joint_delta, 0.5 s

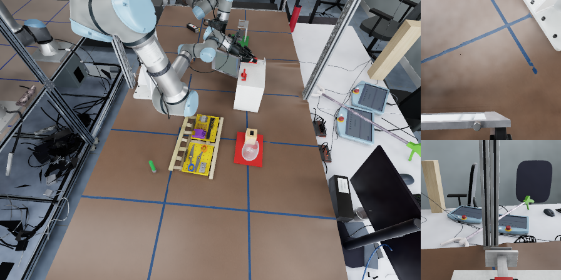R joints 22 -38 84 -80 40 75, 610 8 246, 91 -10 -41, -11 -99 0, 21. L joints -41 -113 -116 -87 -132 54, 369 203 190, -18 -19 -96, -88 46 7, 14. Camera 422 -1125 1014, -3 57 -82, 100 8 1

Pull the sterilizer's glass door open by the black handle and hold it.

R494498467531495505479 L500500500500500500487
